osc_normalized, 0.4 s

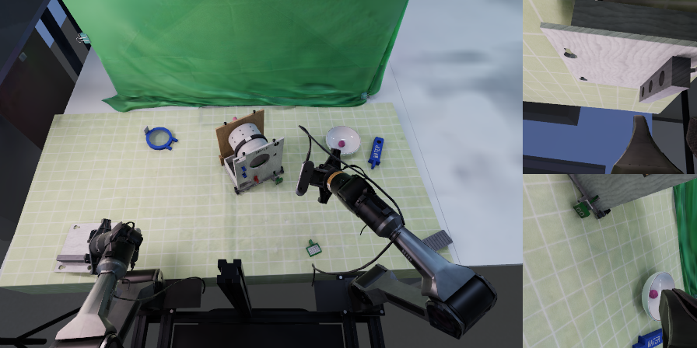R 286 -172 212, 68 15 -72, 73 -20 65, 0. L 86 462 102, 6 73 -68, -100 0 -10, 35. Camera -136 -10 934, 49 0 -87, 1 -100 0

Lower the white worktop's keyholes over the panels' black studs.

[-0.002, -0.010, 0.004, 0.037, 0.004, -0.031, 1.00, -0.013, 0.009, 0.020, 0.015, 0.025, -0.026, 0.28]
